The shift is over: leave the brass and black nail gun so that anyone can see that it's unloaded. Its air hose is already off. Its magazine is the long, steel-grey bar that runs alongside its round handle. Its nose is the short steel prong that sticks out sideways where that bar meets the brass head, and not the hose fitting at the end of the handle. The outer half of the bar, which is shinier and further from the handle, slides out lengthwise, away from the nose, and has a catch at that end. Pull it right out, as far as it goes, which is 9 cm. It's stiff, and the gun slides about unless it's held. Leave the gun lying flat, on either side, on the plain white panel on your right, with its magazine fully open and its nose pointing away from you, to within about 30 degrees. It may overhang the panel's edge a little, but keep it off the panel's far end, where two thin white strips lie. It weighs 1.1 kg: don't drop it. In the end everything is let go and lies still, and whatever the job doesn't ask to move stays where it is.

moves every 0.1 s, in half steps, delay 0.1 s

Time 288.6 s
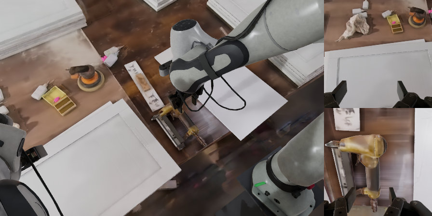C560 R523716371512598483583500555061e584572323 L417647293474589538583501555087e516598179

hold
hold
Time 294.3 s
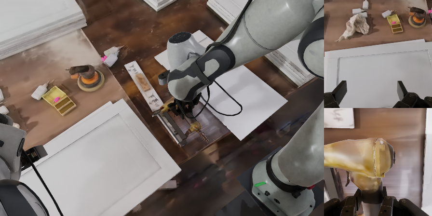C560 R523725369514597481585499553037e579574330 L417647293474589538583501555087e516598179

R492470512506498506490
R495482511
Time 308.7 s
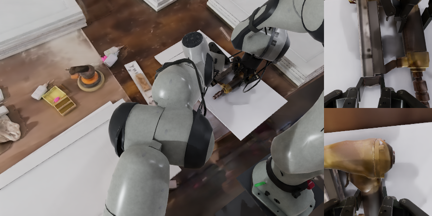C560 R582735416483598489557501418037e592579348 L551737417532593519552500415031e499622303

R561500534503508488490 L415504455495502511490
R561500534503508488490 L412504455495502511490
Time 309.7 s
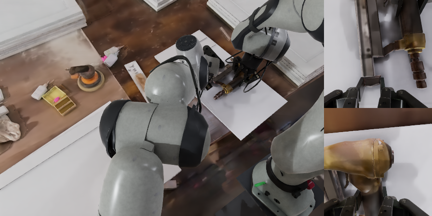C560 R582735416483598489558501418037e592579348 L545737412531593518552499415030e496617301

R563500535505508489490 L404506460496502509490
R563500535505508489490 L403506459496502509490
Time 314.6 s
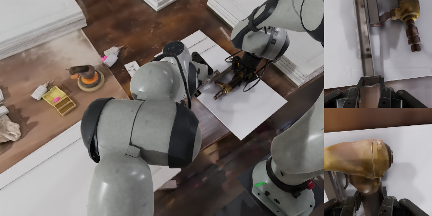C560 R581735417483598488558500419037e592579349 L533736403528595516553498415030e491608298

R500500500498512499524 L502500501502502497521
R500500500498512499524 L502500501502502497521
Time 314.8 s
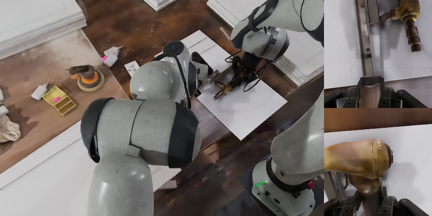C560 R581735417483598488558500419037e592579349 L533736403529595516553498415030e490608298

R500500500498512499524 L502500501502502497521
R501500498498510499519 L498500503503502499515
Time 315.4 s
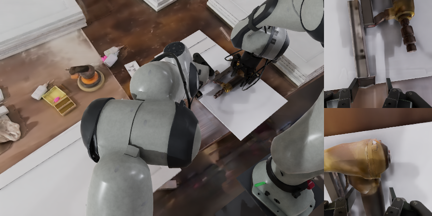C560 R581735418483598489554500416061e592579349 L534737402529594515552498414051e490608298

R500500493 L493496507
R500500493 L498498503
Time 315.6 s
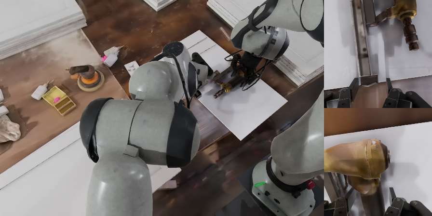C560 R581735418483598489554500416061e592579349 L533736403529594516552498415051e490608298

R500500493
R502498494
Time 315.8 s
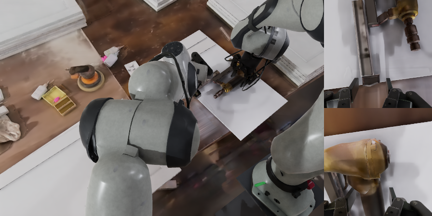C560 R581735417483598489554500416061e592579349 L533736403530594517552499415051e490608298

R501482496 L502484504
R501464498 L503468509
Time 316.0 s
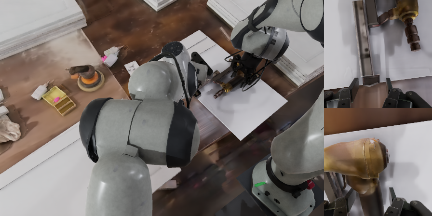C560 R581735417483598488554499416061e592579349 L533736403530594517552499415051e490608298

R501436498 L505440518
R501408498 L509414523
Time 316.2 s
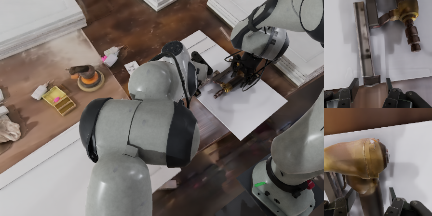C560 R582733418483598489554500416061e592578347 L534733405530594518552500415051e490607297

R501384496 L510398524
R500372493 L509392526
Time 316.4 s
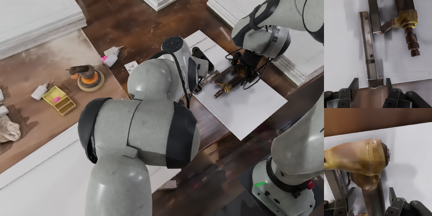C560 R581727418483598489554500416061e594576343 L535726408531593518551500414051e490605296

R502382489 L505406521
R504400486 L503424517495496504500
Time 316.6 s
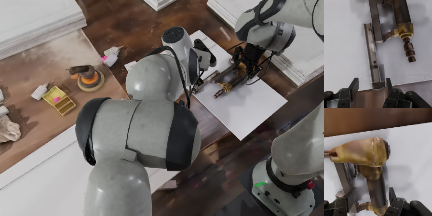C560 R581719419482598489554501416061e595574337 L536718410532593518551500414051e490603294

R507432483 L500456507495496504500
R510460482 L496480502494496506500
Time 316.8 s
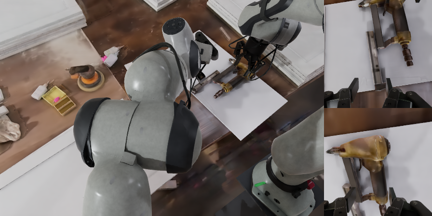C560 R580715419481598490554501416061e596573334 L536714411532593518551500414051e490602294

R510478482 L492496497494496506500
R511486483 L493500496494496506500
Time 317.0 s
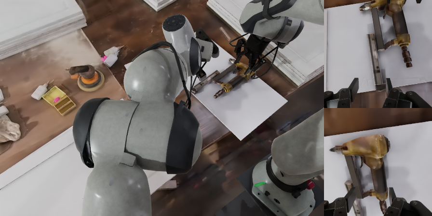C560 R580714419481598490554502416061e597572333 L536714411532593518550499414051e490602293

R510486485 L492500497494496506500
R511484488 L492500497494496506500
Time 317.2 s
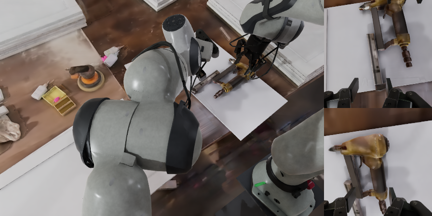C560 R581714418482598489554501416061e597572333 L536714411532593518551499414051e490602293

R508484488 L493498500496496507500
R506484492 L496498502497496505500
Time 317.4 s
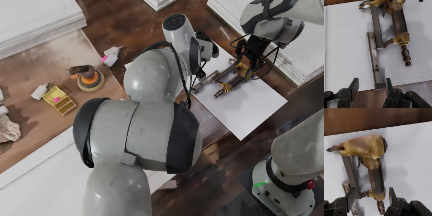C560 R581714418483598488554500416061e597572332 L536714410531594517551498414051e490602293

R502488494
R501494496
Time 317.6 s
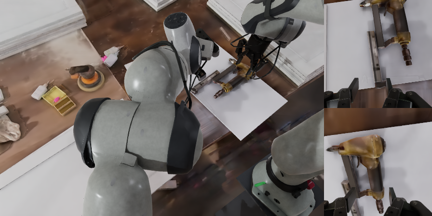C560 R582712417483598489554500416061e598572331 L535713410530594516552498415051e490602293

hold
L497504501
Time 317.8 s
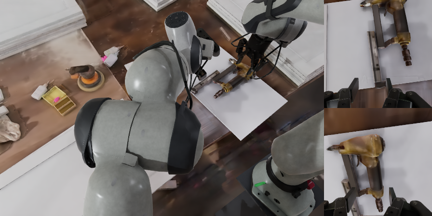C560 R581712417483598489554500416061e598572330 L536713410530594516552498415051e490602293

R501504503
R501504503
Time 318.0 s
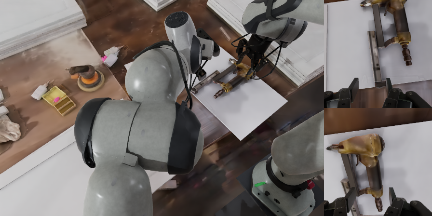C560 R581712416483598489554500416061e598571330 L535714410529594516553498415051e490602293

R499504504
R499504504
R499504504
R499504504
R499504504
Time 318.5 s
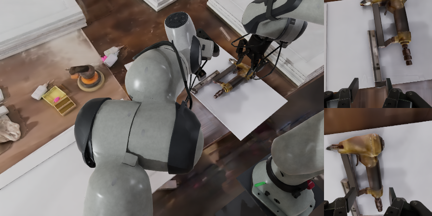C560 R581712416483598489554500416061e598572330 L535714410529594516553498415051e490602293

R499504504
R499504504
R499504504
R499504504
R499504504
R499504504
R499504504
R499504504
R499502504
R499502504
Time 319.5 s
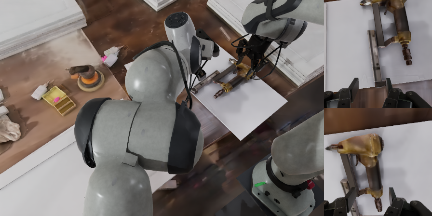C560 R582712416483598488554499416061e598572330 L535714410529594516553498415051e490602294

R499500504
hold
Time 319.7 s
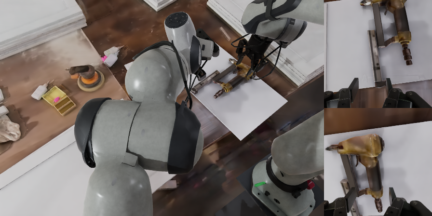C560 R582712417483598488554499416061e598572331 L535714410529594516553498415051e490602294

hold
hold
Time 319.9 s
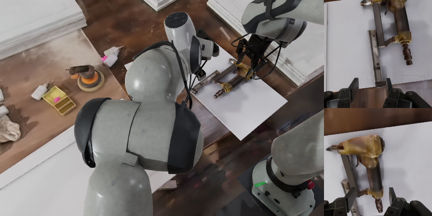C560 R582712417483598489554499416061e598572331 L535714410529594516553498415051e490602294

hold
hold
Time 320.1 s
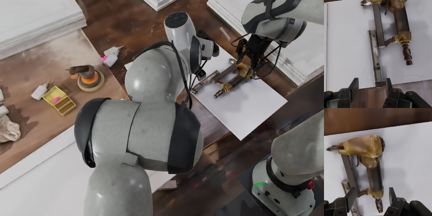C560 R582712417483598489554500416061e598572331 L535714410529594516553498415051e490602294

done
